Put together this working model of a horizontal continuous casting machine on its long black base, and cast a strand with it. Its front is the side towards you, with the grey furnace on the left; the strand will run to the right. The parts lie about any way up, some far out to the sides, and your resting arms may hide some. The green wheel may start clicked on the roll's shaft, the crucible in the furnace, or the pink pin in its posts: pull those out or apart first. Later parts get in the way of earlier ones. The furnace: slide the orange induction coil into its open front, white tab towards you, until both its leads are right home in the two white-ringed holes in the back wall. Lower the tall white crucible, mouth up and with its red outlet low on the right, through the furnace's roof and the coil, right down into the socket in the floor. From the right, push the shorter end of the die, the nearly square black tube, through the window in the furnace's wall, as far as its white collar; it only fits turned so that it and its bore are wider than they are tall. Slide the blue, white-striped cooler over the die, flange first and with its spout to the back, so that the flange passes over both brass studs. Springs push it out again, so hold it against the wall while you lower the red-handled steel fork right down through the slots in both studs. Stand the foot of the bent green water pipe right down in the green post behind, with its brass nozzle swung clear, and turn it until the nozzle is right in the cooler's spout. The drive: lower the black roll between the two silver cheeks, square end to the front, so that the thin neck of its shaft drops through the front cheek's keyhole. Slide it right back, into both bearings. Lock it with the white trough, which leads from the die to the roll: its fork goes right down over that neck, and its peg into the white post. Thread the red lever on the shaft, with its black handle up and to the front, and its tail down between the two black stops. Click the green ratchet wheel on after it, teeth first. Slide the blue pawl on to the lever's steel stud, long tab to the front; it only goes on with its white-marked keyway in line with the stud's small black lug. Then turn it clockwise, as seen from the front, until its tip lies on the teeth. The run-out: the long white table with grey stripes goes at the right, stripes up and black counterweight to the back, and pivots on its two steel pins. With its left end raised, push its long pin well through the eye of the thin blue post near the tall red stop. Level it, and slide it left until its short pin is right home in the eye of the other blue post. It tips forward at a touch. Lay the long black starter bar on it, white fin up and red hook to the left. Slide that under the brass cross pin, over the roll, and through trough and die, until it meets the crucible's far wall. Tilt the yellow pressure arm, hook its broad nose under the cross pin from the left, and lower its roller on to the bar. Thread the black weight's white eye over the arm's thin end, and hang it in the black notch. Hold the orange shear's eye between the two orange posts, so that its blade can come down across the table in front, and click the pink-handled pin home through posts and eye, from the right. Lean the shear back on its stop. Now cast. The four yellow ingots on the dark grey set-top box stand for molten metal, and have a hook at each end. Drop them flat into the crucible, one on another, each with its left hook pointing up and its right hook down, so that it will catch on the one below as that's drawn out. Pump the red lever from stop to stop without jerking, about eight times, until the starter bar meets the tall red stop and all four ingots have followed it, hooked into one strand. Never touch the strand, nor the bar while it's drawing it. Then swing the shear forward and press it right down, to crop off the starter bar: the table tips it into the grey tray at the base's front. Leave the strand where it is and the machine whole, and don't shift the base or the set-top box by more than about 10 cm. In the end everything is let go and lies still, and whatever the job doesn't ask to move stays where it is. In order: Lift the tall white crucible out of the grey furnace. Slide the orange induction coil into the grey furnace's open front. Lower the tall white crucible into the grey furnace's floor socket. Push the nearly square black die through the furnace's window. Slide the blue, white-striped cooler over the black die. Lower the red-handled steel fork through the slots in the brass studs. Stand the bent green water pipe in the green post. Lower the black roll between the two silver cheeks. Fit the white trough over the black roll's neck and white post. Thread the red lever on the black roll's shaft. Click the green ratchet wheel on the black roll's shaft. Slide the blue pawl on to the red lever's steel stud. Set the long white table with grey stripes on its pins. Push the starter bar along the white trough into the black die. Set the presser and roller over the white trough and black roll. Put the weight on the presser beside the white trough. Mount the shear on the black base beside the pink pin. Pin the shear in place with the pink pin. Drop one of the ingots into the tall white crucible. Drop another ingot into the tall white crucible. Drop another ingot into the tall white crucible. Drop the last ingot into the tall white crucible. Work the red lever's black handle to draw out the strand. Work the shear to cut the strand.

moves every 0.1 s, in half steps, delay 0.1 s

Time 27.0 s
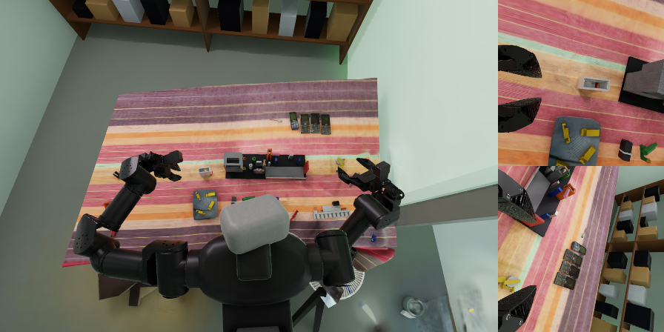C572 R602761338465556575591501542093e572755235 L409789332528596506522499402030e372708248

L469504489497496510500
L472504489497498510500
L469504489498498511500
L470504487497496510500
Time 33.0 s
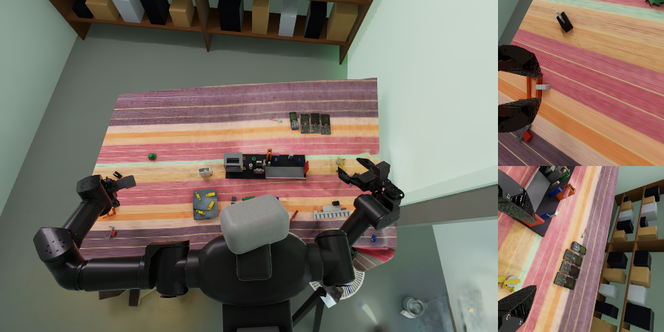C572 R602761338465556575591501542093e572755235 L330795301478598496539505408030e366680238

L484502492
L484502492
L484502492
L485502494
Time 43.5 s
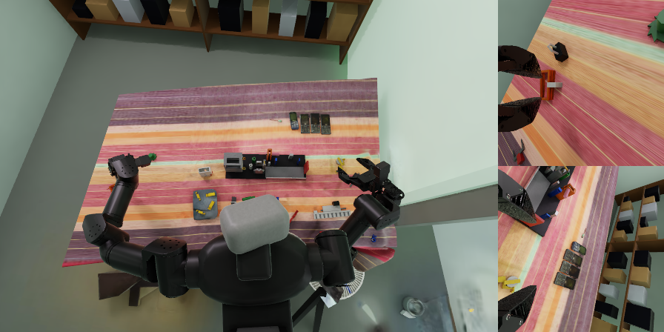C572 R602761338465556575591501542093e572755235 L330799323457589485547508412029e377715255

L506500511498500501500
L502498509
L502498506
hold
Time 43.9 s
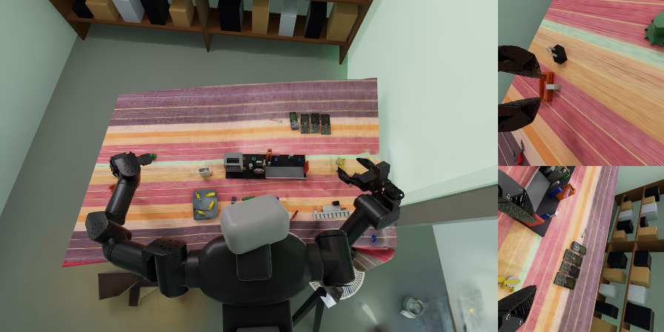C572 R602761338465556575591501542093e572755235 L331799325457589485547508412029e378716257

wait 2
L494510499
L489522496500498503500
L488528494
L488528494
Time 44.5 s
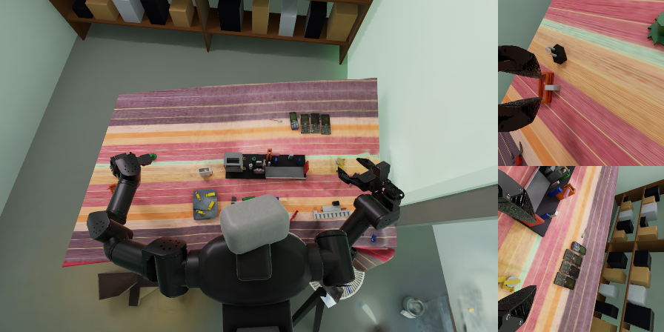C572 R602761338465556575591501542093e572755235 L330801325456588484547508412029e379717258

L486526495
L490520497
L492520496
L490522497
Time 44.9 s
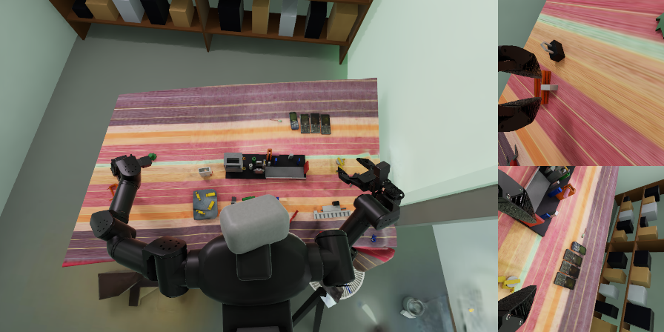C572 R602761338465556575591501542093e572755235 L327806324455588484548508412029e380719259

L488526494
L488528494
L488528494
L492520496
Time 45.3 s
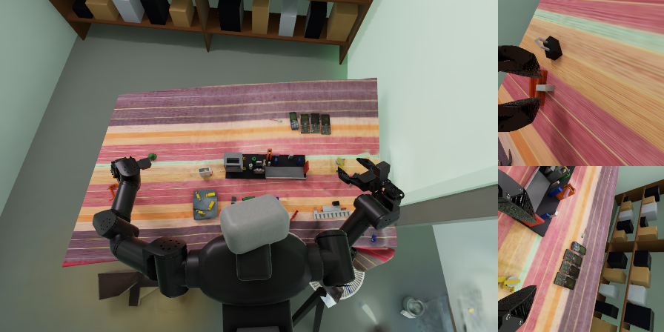C572 R602761338465556575591501542093e572755235 L325811323455588484547509412029e382721260

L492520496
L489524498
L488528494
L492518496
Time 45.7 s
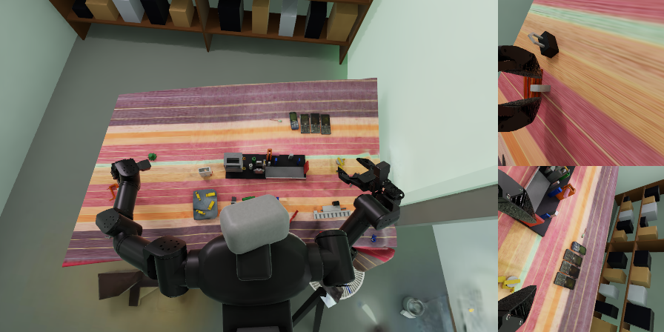C572 R602761338465556575591501542093e572755235 L323815323455588484547509412029e384722262

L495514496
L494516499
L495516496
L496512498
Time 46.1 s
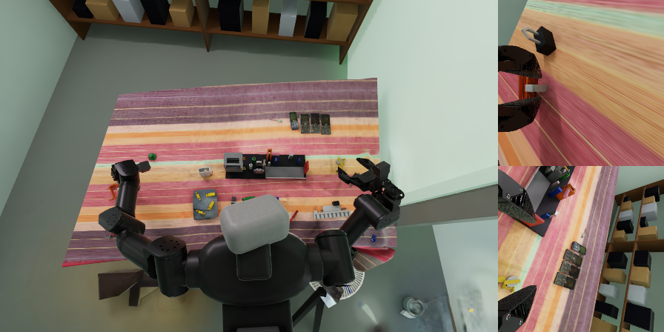C572 R602761338465556575591501542093e572755235 L321818322455588484548508412029e386723264

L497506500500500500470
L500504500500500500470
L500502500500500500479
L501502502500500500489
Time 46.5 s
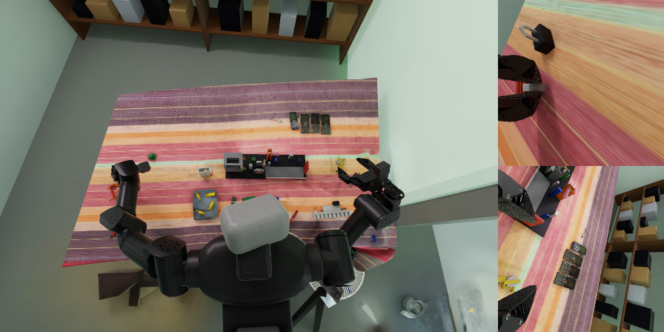C572 R602761338465556575591501542093e572755235 L320820322455588484548508412012e387724265

L501502502500500500489
L502502499500500500489
L502490499
L503478500
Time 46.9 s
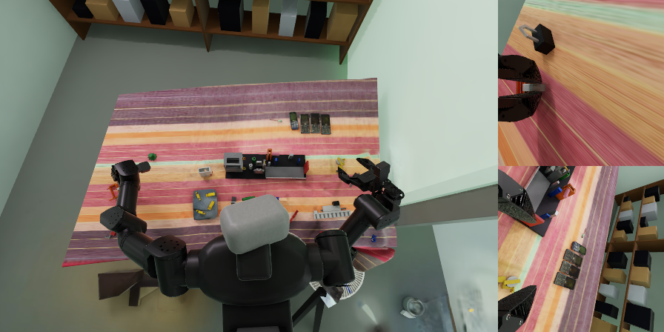C572 R602761338465556575591501542093e572755235 L321819322455588484548508413012e387724265

L498478501
L498476501
L499474498
L498470501
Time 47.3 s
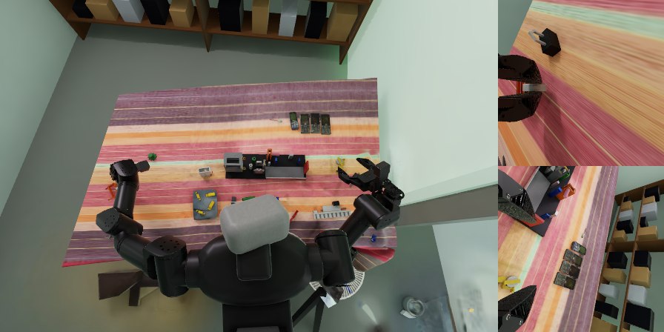C572 R602761338465556575591501542093e572755235 L321815322455588484548508412012e384722263

L498470501
L498480501
L500480500
L502476499
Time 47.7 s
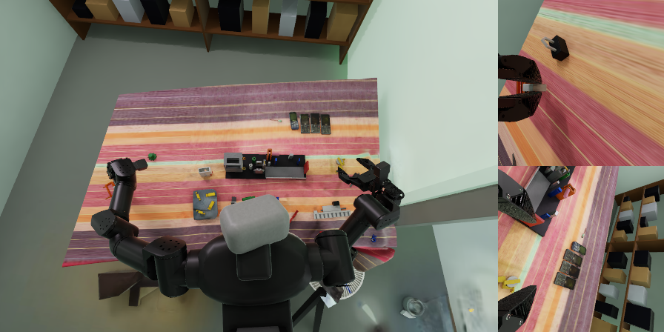C572 R602761338465556575591501542093e572755235 L321810322455588484548508412012e381720260

L498470501
L497470500
L500468500
L500476500
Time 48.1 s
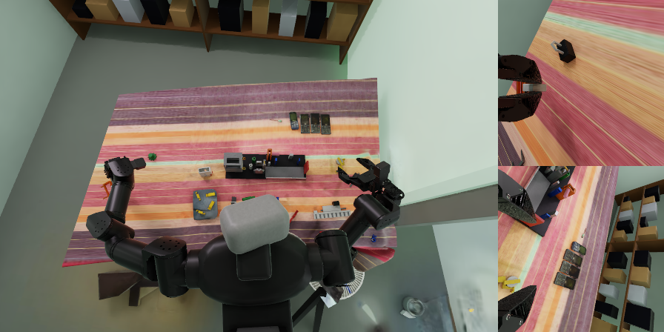C572 R602761338465556575591501542093e572755235 L321804322455588484548508412012e379717258

L498490501
hold
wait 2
R491504502499496498500 L512496499500504497490
R481508505499492498500 L523494500500508497490
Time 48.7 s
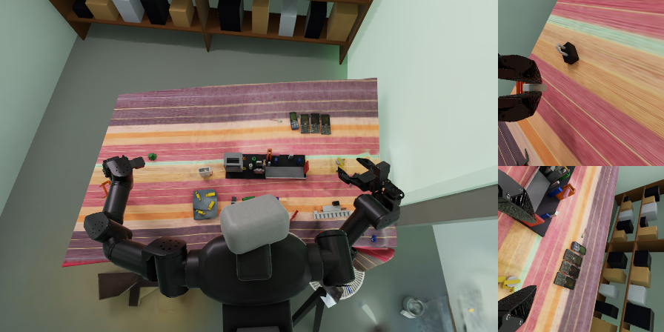C572 R602761338464556575591501542093e572755235 L321802322455588484547508412012e378716257

R475512504499490498500 L527490499502510499490
R475512504499490498500e533490467 L530492500502510499490
R475512504498490497500e542486463 L529492498500510497490
R476516498496488495500 L530492500500510497490
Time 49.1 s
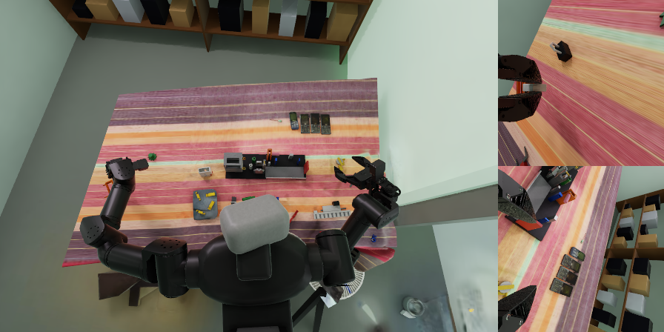C572 R597762339461556573588500548093e575755233 L327801322456589488542508409012e375714253

R478512501499490498500 L522492499500508500490
R481510502499492498500e528488481 L523492500500510500490
R480510503498492497500e536484475 L524492499500510497490
R479516499496490495500 L527492499500510497490
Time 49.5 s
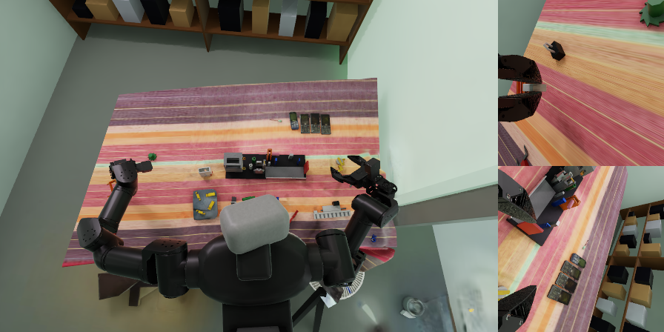C572 R593764340457558569585499553093e579753229 L332800322456589490536507407012e373711250

R476514501498490497500 L527490499502510499490
R476512501497490500500 L530492500502512499490
R477512503499490498500e523490490 L530490500500512497490
R477512503499490498500e524488489 L530490500500510497490
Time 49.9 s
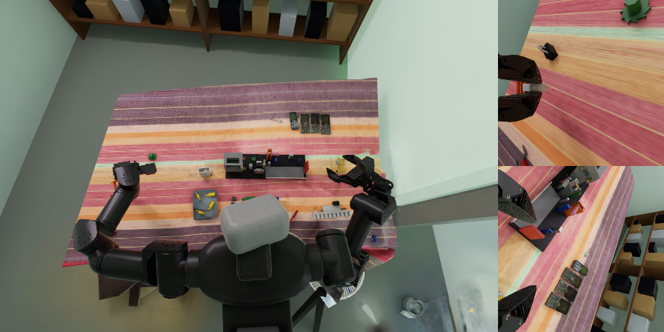C572 R588766341453559566581498559093e582751227 L337798321457590494529507404012e372708247

R483512498498492497500 L521492501502508499490
R482512499499494498500 L522494499502508499490
R479512499499492498500 L524492499502510499490
R476514498498490497500 L528490501500510497490
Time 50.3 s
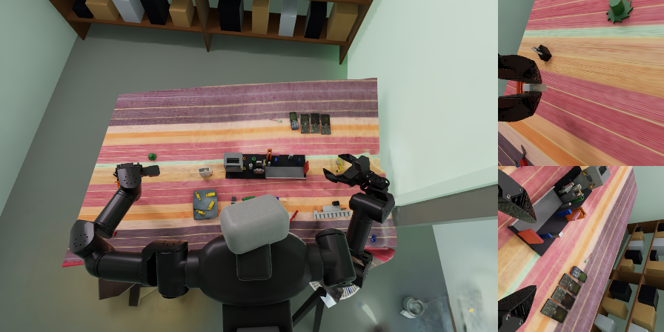C572 R585768341451560563577497563093e585750226 L342797321458591497523508403012e370706245

R478514497498490497500e518492497 L530492500499510498490
R476514498499490498500e518490497 L530492500500510500490
R478514497497490500500 L529492498502512499490
R476514498497490500500 L529492498500512497490
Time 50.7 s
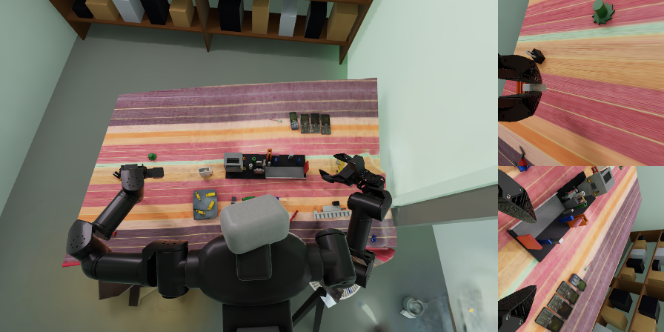C572 R580770341448562559573497569093e587749226 L348795321459591501516508402012e369703244

R482510499499492498500 L522492499499508498490
R482508499499492498500 L523494500502508499490
R479510499499492498500 L526494501502510499490
R475512497499490498500 L529494498500510497490
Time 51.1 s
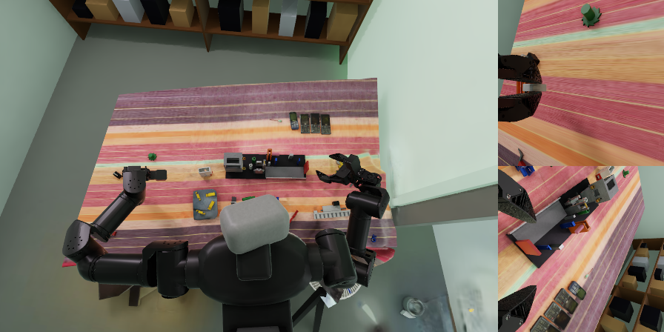C572 R576772340445563555569497573093e589748226 L353794321460592504510508401012e368700242

R475512497499490498500 L530492500500510497490
R476512495499490498500 L530492500500512497490
R476512495499490498500 L532494499500512497490
R476514495498490497500 L532494499500512500490
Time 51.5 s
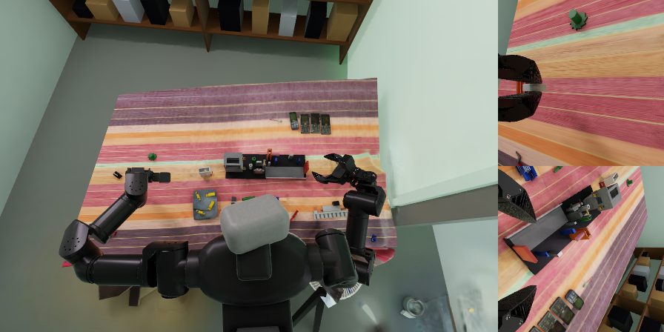C572 R571774340442564551564496577093e589748226 L359793321463592507502508400012e368698241

R483510498499492498500 L523494500500508500490
R482508496499492498500 L522496499500508497490
R478510494499492498500 L525496496500510497490
R475512494499490498500 L530496497500510497490
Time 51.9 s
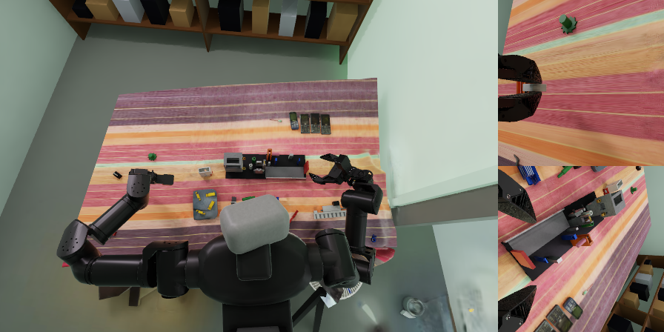C572 R568776339440565547559496580093e590748227 L364792321464593509496509400012e367696241

R477512493499490498500 L532496499500510497490
R477514493499490498500 L532496499500512500490
R477514493499490498500 L532496499500512500490
R477514493497490500500 L533498497500512497490
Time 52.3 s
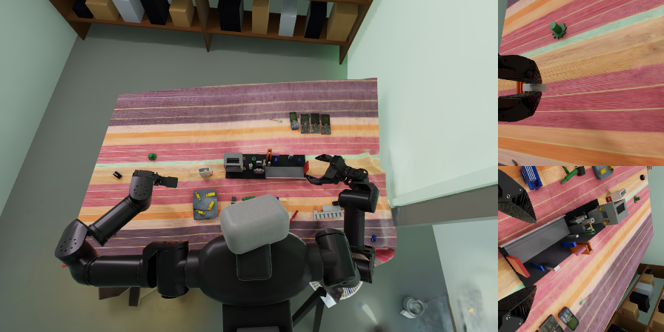C572 R563778338438566543554496584093e590748227 L370791321466593512489509401012e367695240

R482510493497492500500 L523498497500508497490
R482508493500492500500 L522500496499508498490
R480510493500490500500 L528500497499510498490
R477514490499490498500 L532500496500512497490
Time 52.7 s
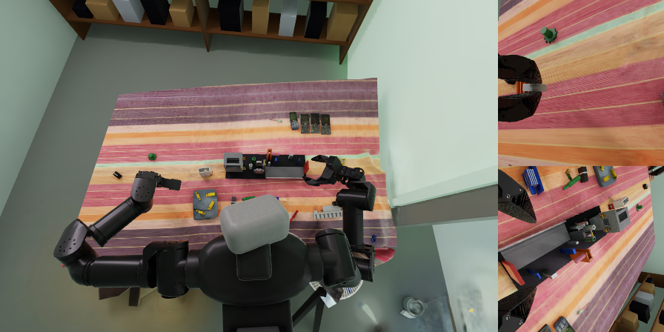C572 R559780336436566538548496587093e591748228 L375790321468594515483510402012e367694240

R476514488499490498500 L530500497500512497490
R476512488499490498500 L530500497499510498490
R476514488497490500500 L532500499500510500490
R477514490497490500500 L536500498500512497490
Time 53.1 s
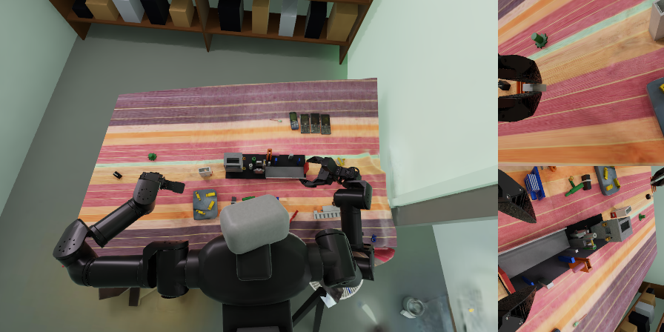C572 R554783334434567534542497591093e591747228 L380790320470594517476510403012e367693240

R484510492499492498500 L528500497500510497490
R484510492499492498500 L523500497502508499490
R480512487499490498500 L526500498500510500490
R476512485500490500500 L532502496500512500490
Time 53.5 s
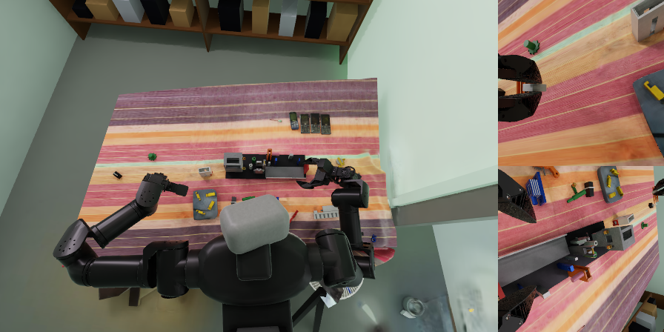C572 R551785332432568529537497593093e592747229 L386790320472594520470511405012e367694240

R476512485498490501500 L533502497500512497490
R478516484497490500500 L535502496500512497490
R476514485497490500500 L533500497500510500490
R478512487499490498500 L533502497500512500490
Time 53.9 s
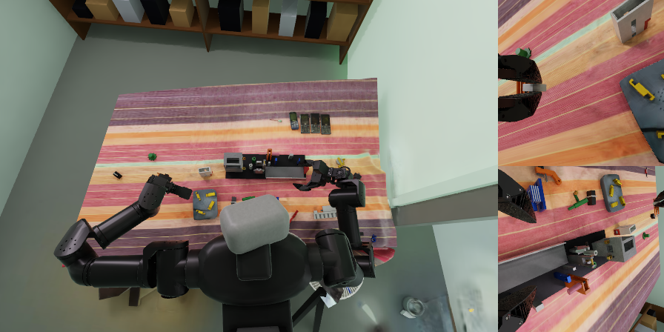C572 R546788330430568524530498595093e592747229 L392790320474594522463511408012e367694240

R486508491499492498500 L526502498500508497490
R486510488499492498500 L522500499500508500490
R482512486500490500500 L526500498500510500490
R478514484498490501500 L533502497502512499490
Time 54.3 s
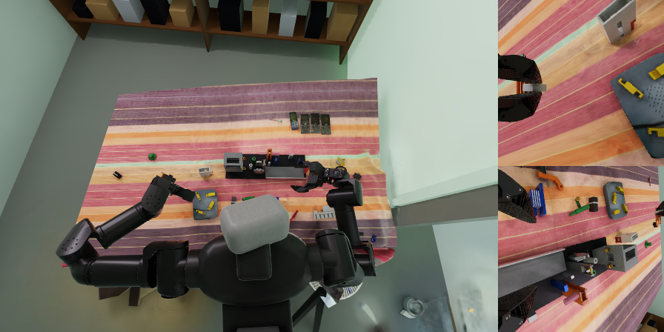C572 R543789327430569519525498597093e592747229 L396790320476594524457511410012e367696240

R478514481497490500500 L532500499503512500490
R477512483499490498500 L533502497500512500490e505522496
R478512484499490498500 L533502497500512500490e505524496
R478512484498488501500 L531498501503510500490
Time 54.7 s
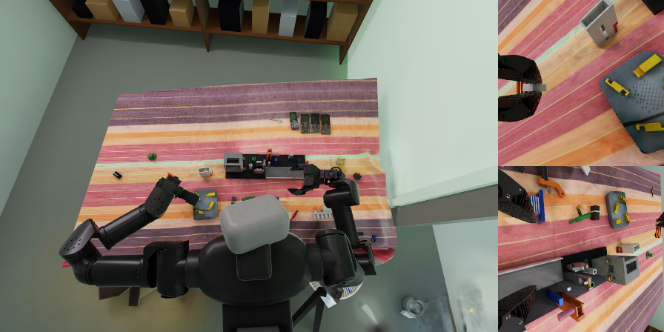C572 R538792324429569514518499598093e592747230 L402790320478594526450512414012e368699240

R487508490498492501500 L520500497500506500490
R495504496 L523500497500508500490
L527500499501512502490
L534500499501514502490
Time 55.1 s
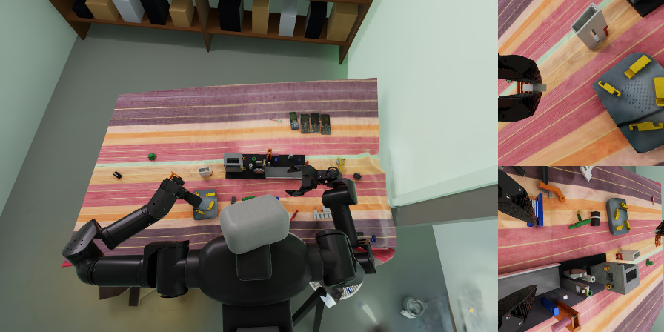C572 R536793322428569510514500599093e592747230 L406790320478593528445512418012e368701239

L533500497501512502490
L534500499501512502490
Re510494500 L534500499501512502490
Re510494500 L526498501502508499490
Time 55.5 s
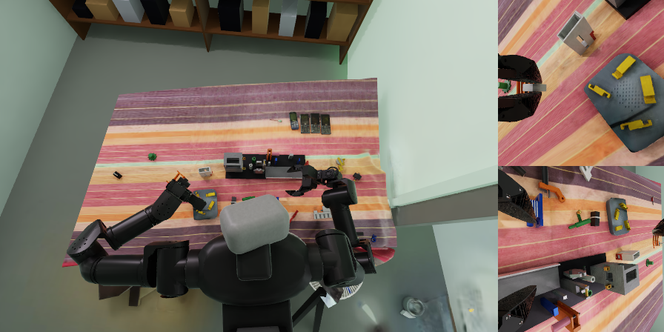C572 R536793322428569510514500599093e592747230 L412790319479593531438512423012e369705240

L524498499503510500490
L527498499501512502490
L533500497501514502490
L534498502502512503490
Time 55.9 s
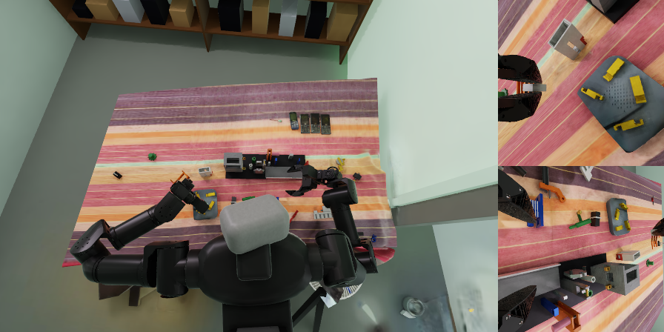C572 R536793322428569510514500599093e593747231 L417790319481592533432512428012e370707240

L534500499501512502490
L537500499503514500490
L523498500501510502490
L523498497500508500490
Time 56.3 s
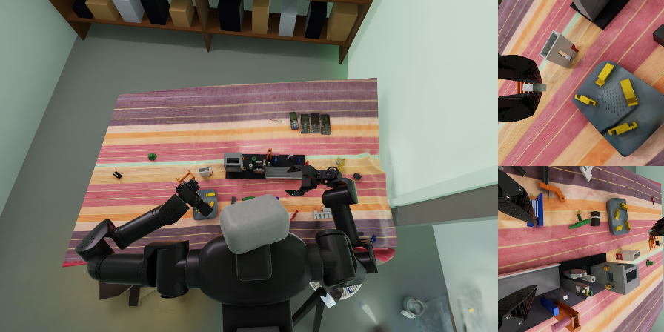C572 R536793322428569510514500599093e593747231 L423790319482592536426511434012e372711241

L528498501501510502490
L533498500502512503490
L534498499501514502490
L534498499501514502490
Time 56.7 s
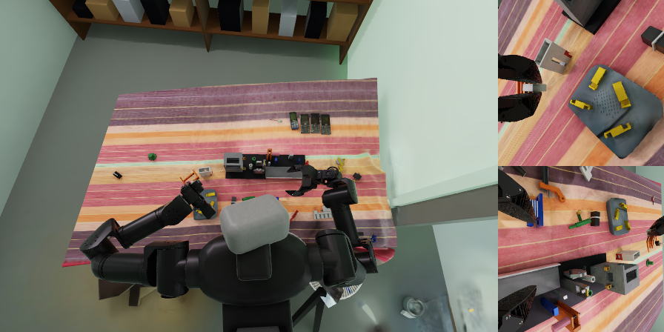C572 R536793322428569510514500599093e593747231 L428790319483591537421510439012e373714242

L533498500504512502490
L523500500503508500490
L523500497500508500490
L527498499501512502490
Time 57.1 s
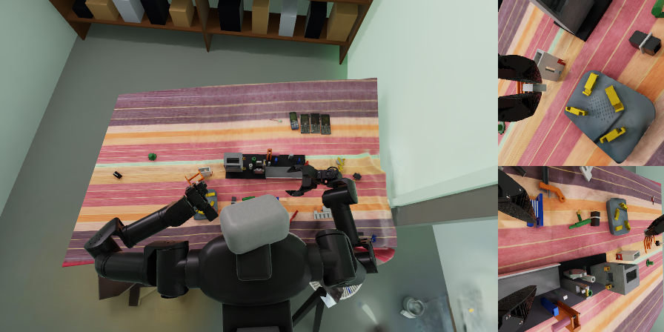C572 R536793322428569510514500599093e593747231 L433790318485591540417510445012e374717242

L533498500502514503490
L533498500502512503490
L534498499501512502490
L534498499501514502490
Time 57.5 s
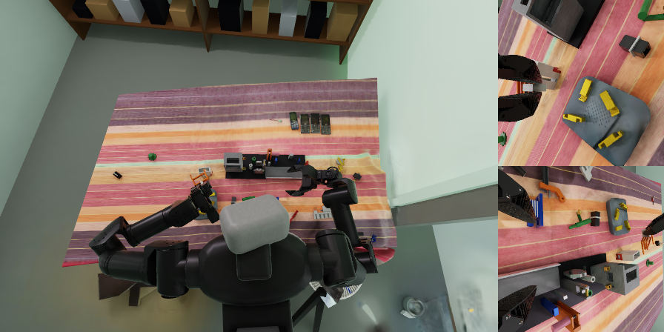C572 R536793322428569510514500599093e593747231 L439790318486590542412508453012e376720244

L521498501503508500490
L521498501503508500490
L527498499501510502490
L534498499501512502490
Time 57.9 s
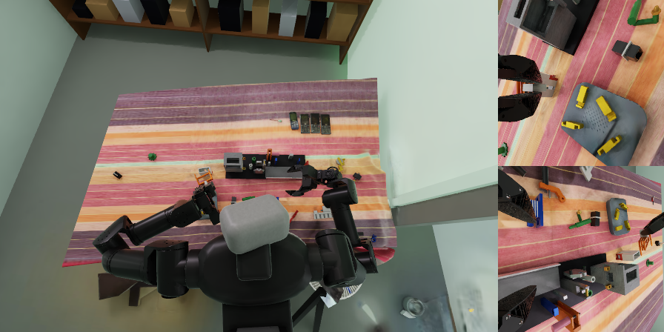C572 R536793322428569510514500599093e593747231 L444790318488589543409508459012e378722245

L533498500502514503490
L531498501502514503490
L531500501502512503490
L518500501501506502490
